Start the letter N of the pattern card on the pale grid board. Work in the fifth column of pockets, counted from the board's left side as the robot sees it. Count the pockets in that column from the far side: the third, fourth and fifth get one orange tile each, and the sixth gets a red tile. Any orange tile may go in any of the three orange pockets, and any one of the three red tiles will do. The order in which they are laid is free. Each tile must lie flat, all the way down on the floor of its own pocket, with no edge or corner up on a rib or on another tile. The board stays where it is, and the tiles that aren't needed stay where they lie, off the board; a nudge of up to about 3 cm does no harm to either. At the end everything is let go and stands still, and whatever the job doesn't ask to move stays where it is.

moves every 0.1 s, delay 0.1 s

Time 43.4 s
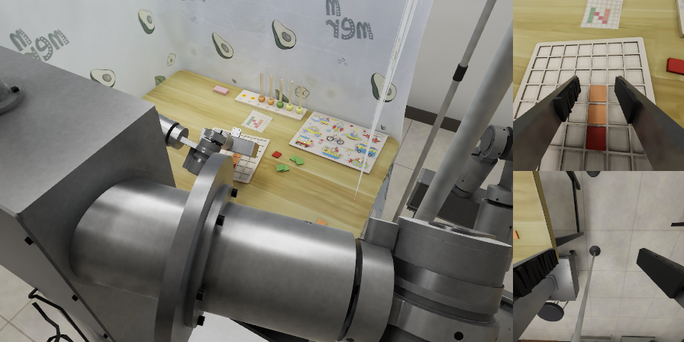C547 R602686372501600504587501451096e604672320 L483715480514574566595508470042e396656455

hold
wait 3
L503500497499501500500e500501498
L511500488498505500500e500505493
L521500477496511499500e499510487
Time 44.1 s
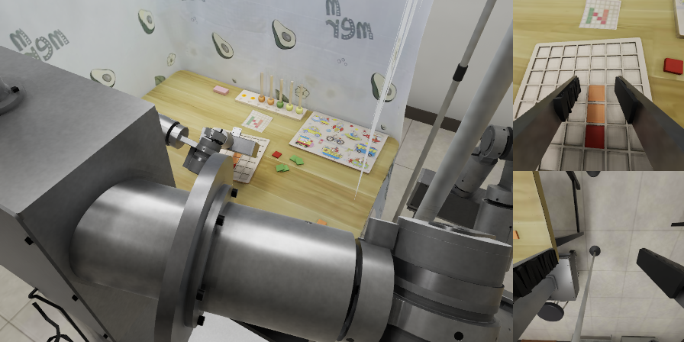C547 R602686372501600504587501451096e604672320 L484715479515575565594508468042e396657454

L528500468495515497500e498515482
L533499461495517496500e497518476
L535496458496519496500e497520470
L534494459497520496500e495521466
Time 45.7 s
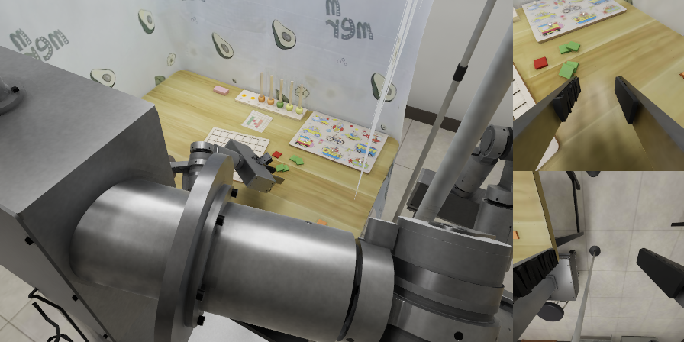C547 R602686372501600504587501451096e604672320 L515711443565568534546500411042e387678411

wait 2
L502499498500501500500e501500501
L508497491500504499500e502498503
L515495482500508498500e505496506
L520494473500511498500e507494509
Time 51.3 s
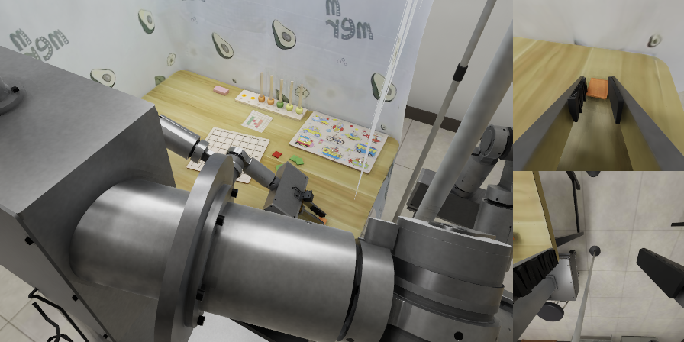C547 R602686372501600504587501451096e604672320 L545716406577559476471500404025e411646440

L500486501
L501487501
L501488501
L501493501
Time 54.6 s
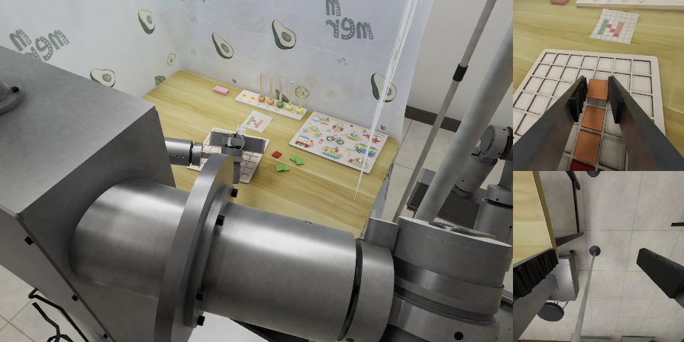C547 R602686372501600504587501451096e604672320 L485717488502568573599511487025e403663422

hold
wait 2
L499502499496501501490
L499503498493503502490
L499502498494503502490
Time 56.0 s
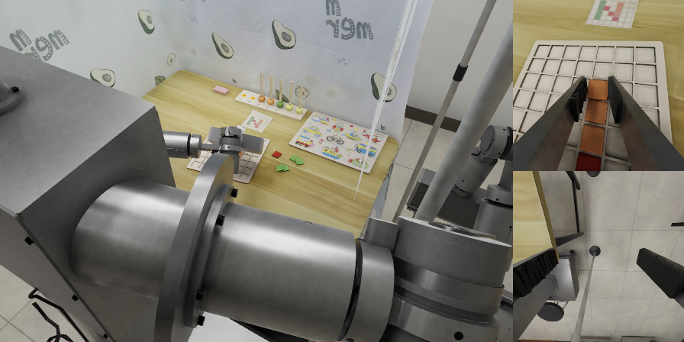C547 R602686372501600504587501451096e604672320 L484719486503576565597512481024e402664427

Le499498510
L500499503
L501500502
hold
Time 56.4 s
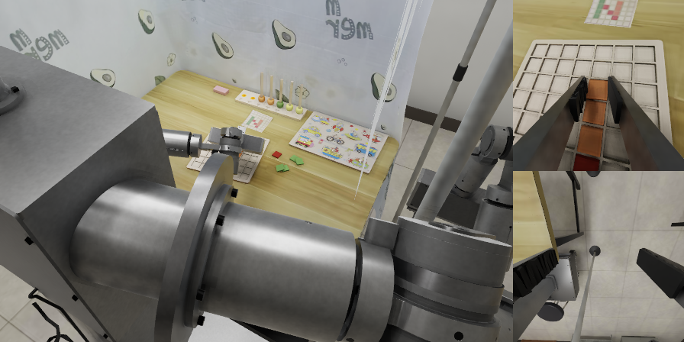C547 R602686372501600504587501451096e604672320 L484720487503576565597512481024e402663429

L501500501
L502500501
Le500497508
Le499498509
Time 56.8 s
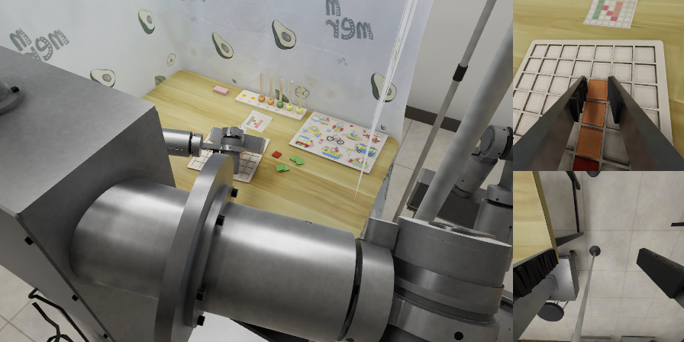C547 R602686372501600504587501451096e604672320 L485720487503576565597512481024e402662429

L499499502
hold
hold
hold
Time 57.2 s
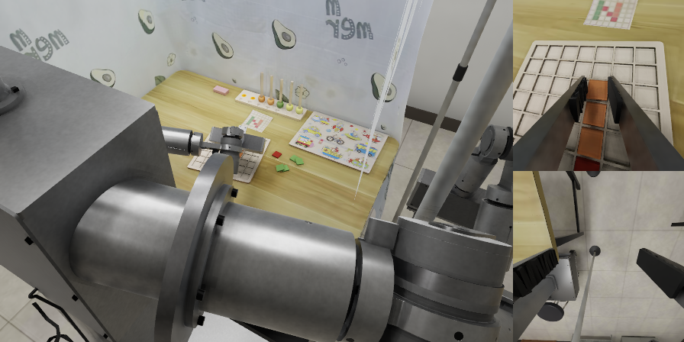C547 R602686372501600504587501451096e604672320 L485720487503576565597512481024e402662431

hold
hold
hold
L500500500500500500514
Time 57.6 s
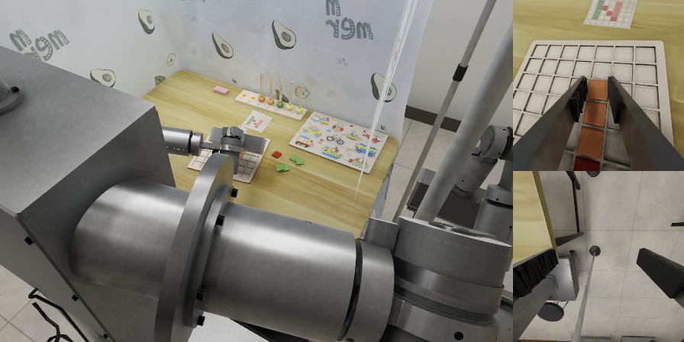C547 R602686372501600504587501451096e604672320 L485720487503576565597512481024e402662431

L500500500500500500510
hold
hold
hold
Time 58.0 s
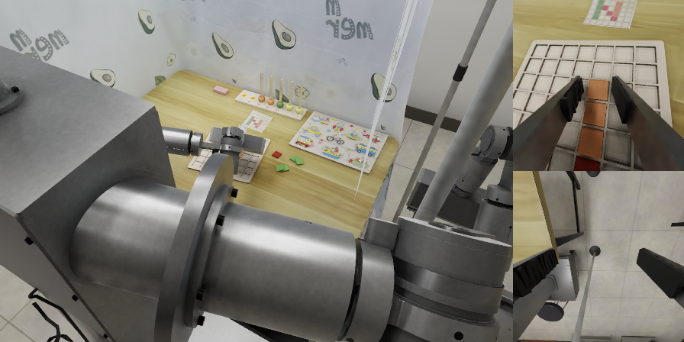C547 R602686372501600504587501451096e604672320 L485720487503576565597512481035e402662431

hold
L500498500
L500496500
L500493500500500500508
L500490500500500500508
L501491501
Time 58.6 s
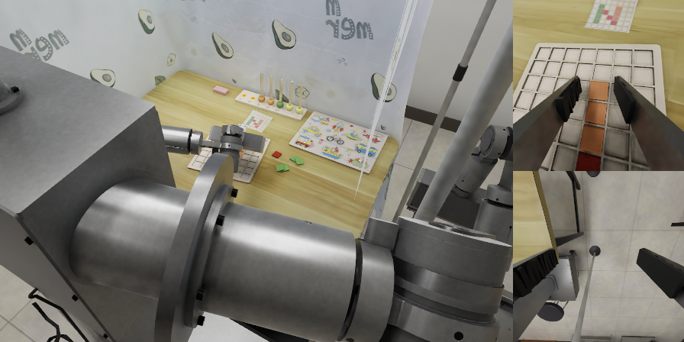C547 R602686372501600504587501451096e604672320 L485717487503576565597512481041e402661432

L501493501e500496511
L500496500e499497511
L500497502
hold
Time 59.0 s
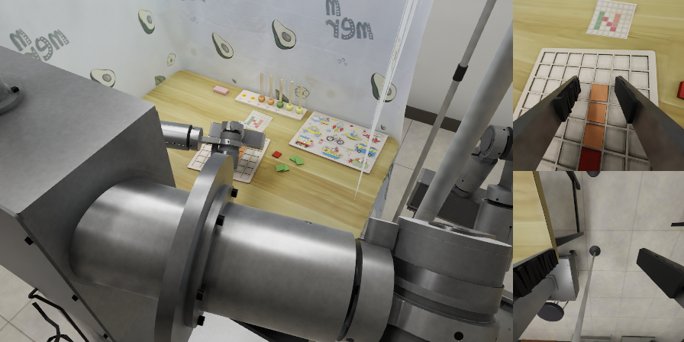C547 R602686372501600504587501451096e604672320 L485715487503576565597512481042e402661435

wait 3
L501500492499502500500e498504497
L504499471497506499500e493513486
L504497451494510498500e487522472
L497492442492510496500e481529460
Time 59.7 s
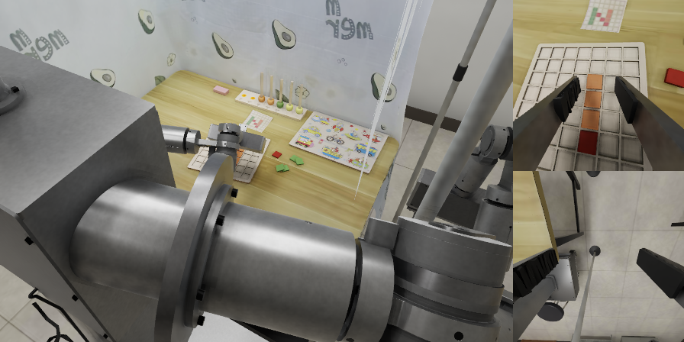C547 R602686372501600504587501451096e604672320 L486714479508577563596511475042e400664430

L484487447492507495500e476530452
L467487461492502496500e473528448
L450491478492497497500e472523447
L441497491493493499500e473518452
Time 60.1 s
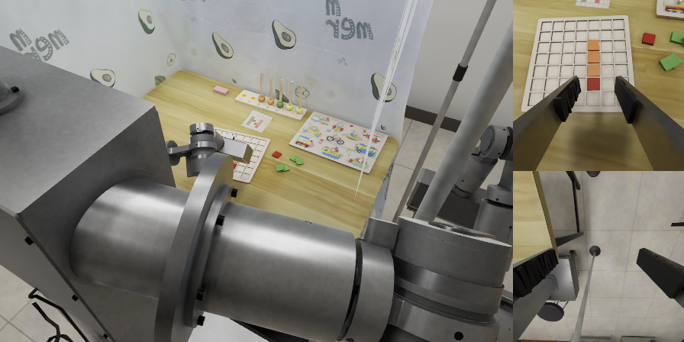C547 R602686372501600504587501451096e604672320 L476707461517583554594502467042e391676411

L444502498494492501500e479511462
L463503500496495501500e487505477
L486503499498498501500e495502491
L497501499
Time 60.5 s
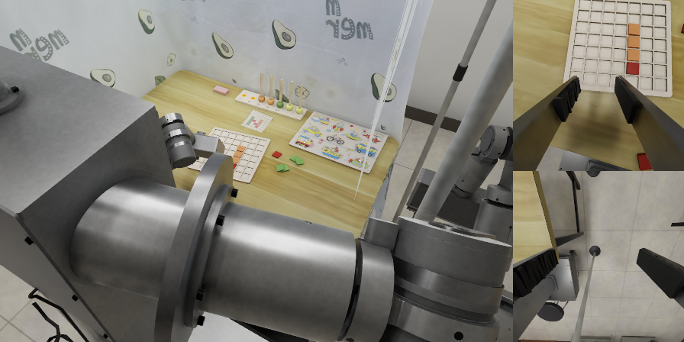C547 R602686372501600504587501451096e604672320 L458708460512586549597500475042e383680397

hold
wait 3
L505501504e503499503
L517505516501501500500e510495511
L531509530502503500500e519491521
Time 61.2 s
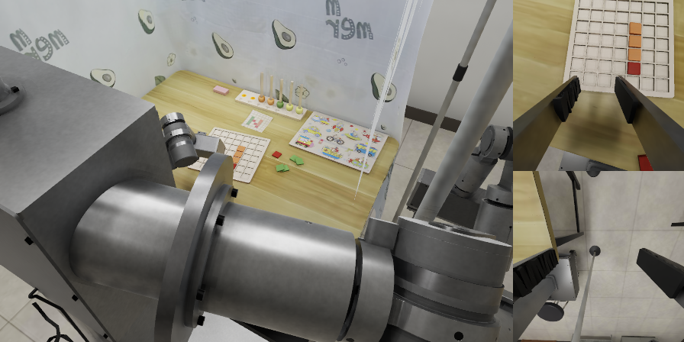C547 R602686372501600504587501451096e604672320 L459708461512586549597501475042e384679399

L540511539502503501500e526485529
L544512543501503501500e530480533
L542511541499503500500e529478533
L536508535498503499500e525478529
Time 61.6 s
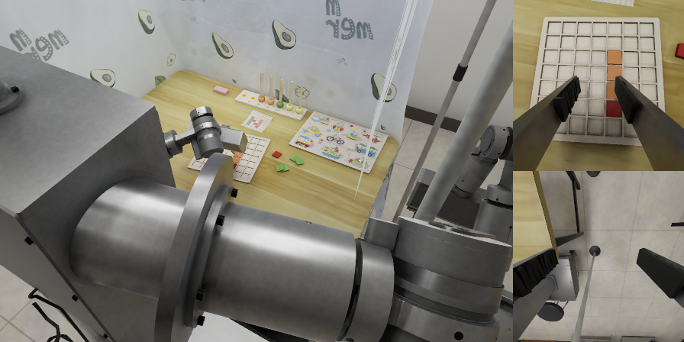C547 R602686372501600504587501451096e604672320 L476714477514586549595502470042e394673410

L528506527e519481523
L517503516499501499500e512488514
L506500507e504495505
hold
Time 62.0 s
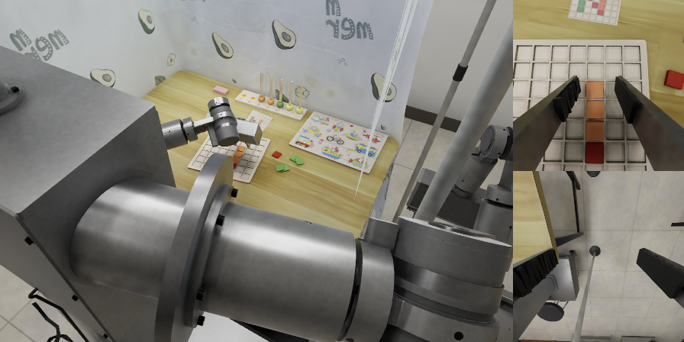C547 R602686372501600504587501451096e604672320 L486716487517587547595500467042e402667418

hold
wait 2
L500503500
L500505500
L500506500
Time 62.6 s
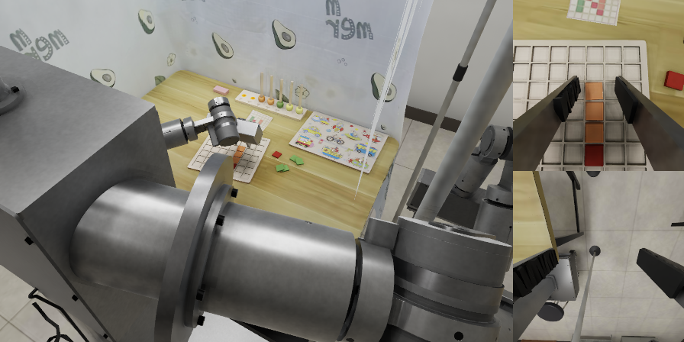C547 R602686372501600504587501451096e604672320 L486717487517587547594500467042e402667419

L500506500e495503513
L500505500e494503516
L499504502
L499503501
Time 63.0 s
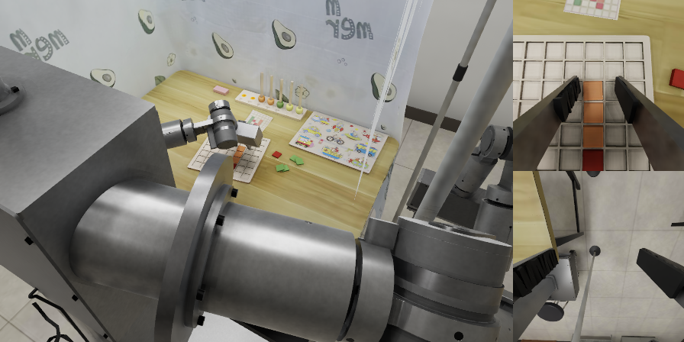C547 R602686372501600504587501451096e604672320 L487719487517587547594499467042e400667422

L499503500
L501502499e497500511
L502501499e497499514
L502499502
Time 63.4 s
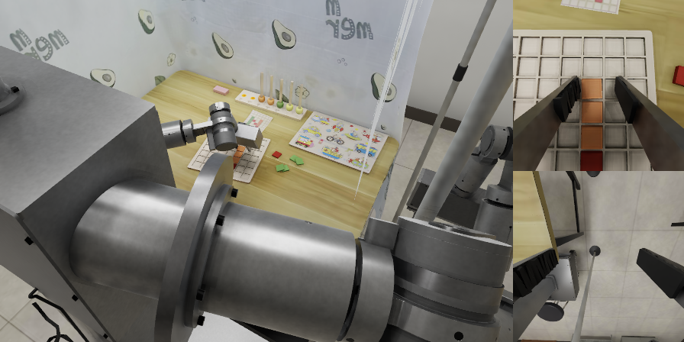C547 R602686372501600504587501451096e604672320 L487720486517587547594499467042e399668424

L502499500
L502500499
L502500499e499498510
Le498499510
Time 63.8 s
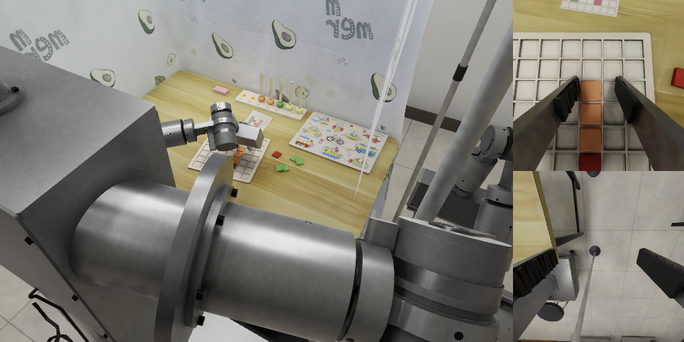C547 R602686372501600504587501451096e604672320 L488720486517587547594499467042e399667426

L500500502
L498500501
L496500501
L497499501
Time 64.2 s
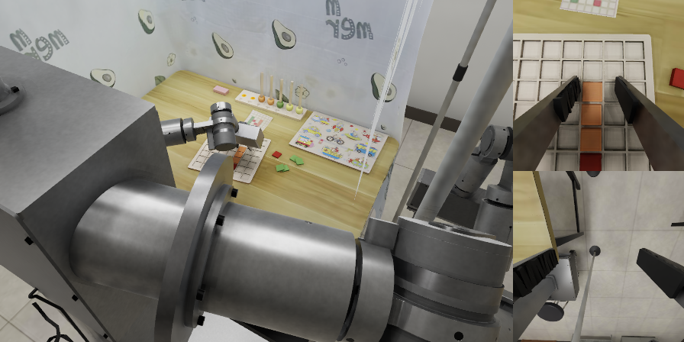C547 R602686372501600504587501451096e604672320 L487720487517587547595499467042e398667429

L497497501e496500511
L499493500e497499514
L499490502
L500491501
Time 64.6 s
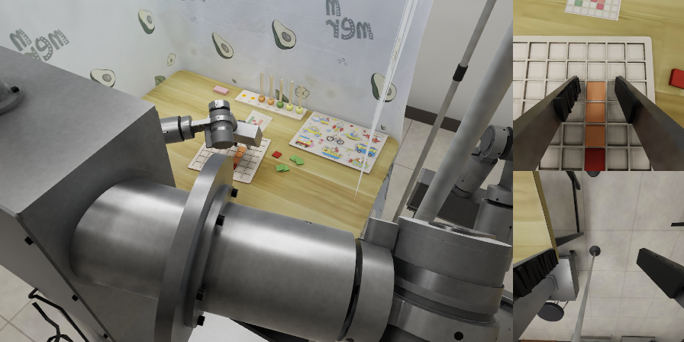C547 R602686372501600504587501451096e604672320 L486718487517587547595500467042e397668431

L500493500
L500496500
L501498500e498497511
L500500499e498498511
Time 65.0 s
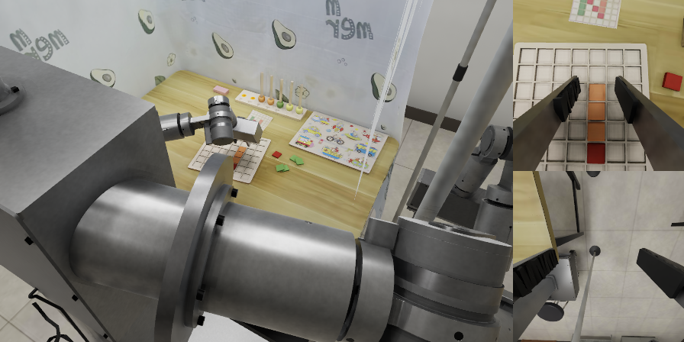C547 R602686372501600504587501451096e604672320 L486715487517587547595499467042e397667432

hold
hold
hold
hold
hold
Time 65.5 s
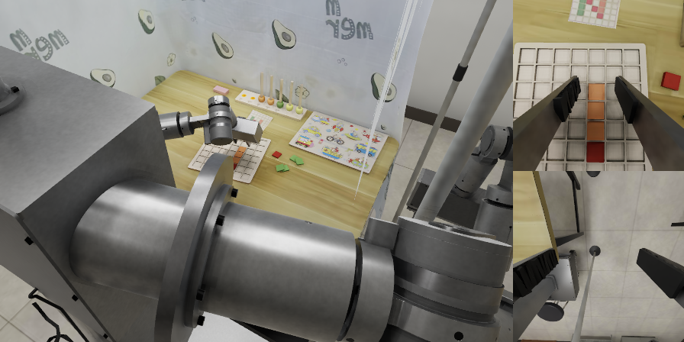C547 R602686372501600504587501451096e604672320 L486715487517587547594500467042e397667434

hold
hold
L498499498e499501499
L491496490501499501500e494506497
L481494480e487513494
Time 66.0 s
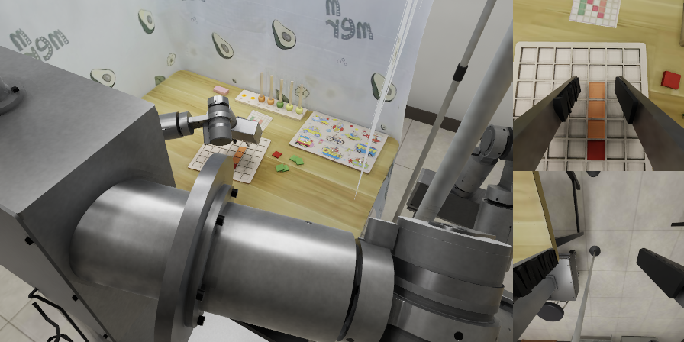C547 R602686372501600504587501451096e604672320 L485715486516587547595500468042e396668434

L473493472501498500500e480519491
L466493465501497500500e477521489
L462492461500497500500e475521488
L460492462499497500500e475520487
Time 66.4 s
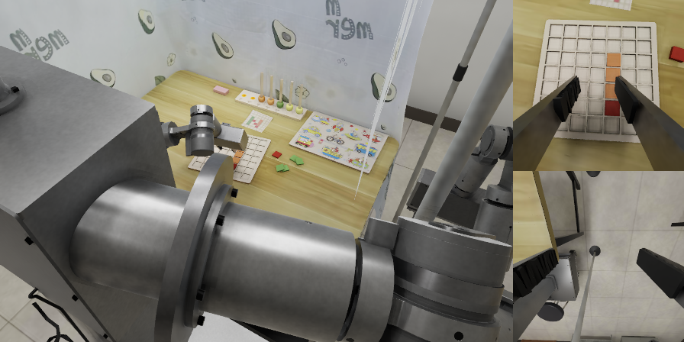C547 R602686372501600504587501451096e604672320 L473711473514586549596501472042e388675430

L462493466499498500500e477517488
L469495473499498499500e481513491
L481497483e488508495
L493499493e496503498
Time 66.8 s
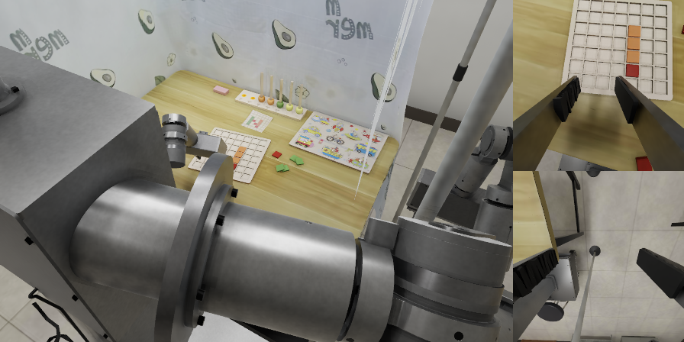C547 R602686372501600504587501451096e604672320 L458708460513587549597500475042e380681426

hold
hold
hold
hold
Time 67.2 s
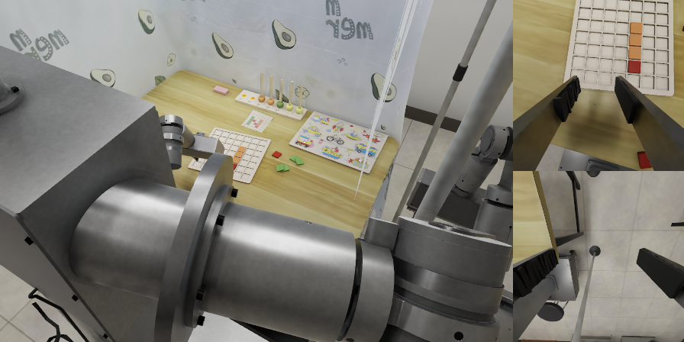C547 R602686372501600504587501451096e604672320 L457708459513587549597500475042e379682426

hold
hold
hold
hold
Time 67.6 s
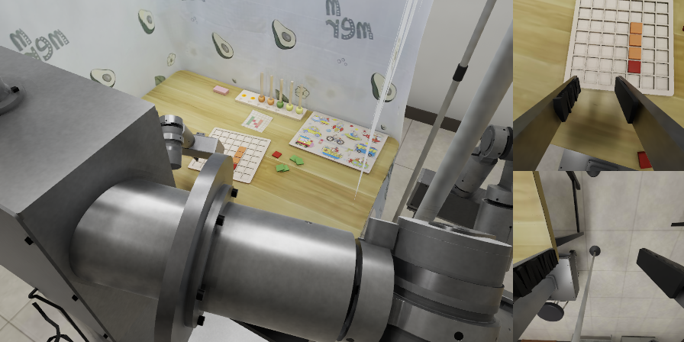C547 R602686372501600504587501451096e604672320 L457708459513587549597500475042e379682425

hold
hold
hold
hold
